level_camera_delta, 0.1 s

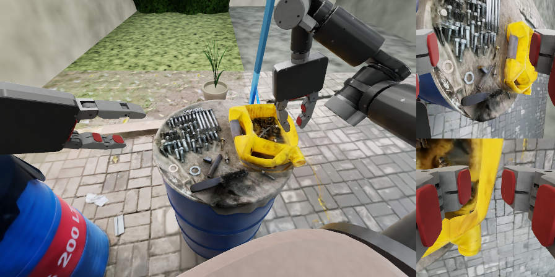R 324 476 514, 25 97 0, 97 -25 7, 40. L -229 355 384, 55 61 57, 65 -74 17, 106. Base. Head -24 47. Camera 572, -1 72 69, 100 1 0

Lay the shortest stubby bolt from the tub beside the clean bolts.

R490494501499497503489 L500500500500500500500 B500500500 E501500
